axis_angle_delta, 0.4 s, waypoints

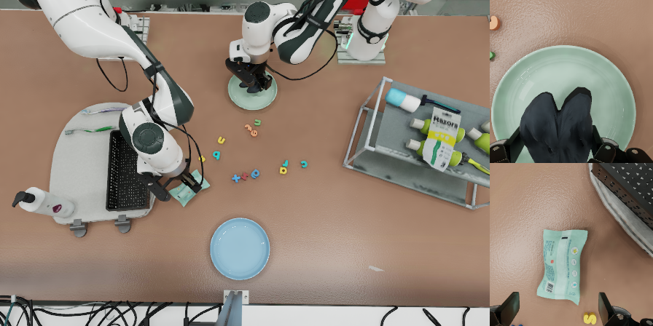R 616 -168 100, -1 5 -100, -69 -72 -3, 89. L 220 62 64, -2 0 -100, -70 -72 2, 74. Camera 882 21 1035, -33 0 -95, 0 100 1

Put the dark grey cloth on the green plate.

right position: 0.8 -0.2 -2.6; rotation: -0.95 -0.24 -0.20 2.9
left position: -0.2 -1.0 -1.2; rotation: 0.29 -0.68 -0.68 1.1; gripper: 3.4
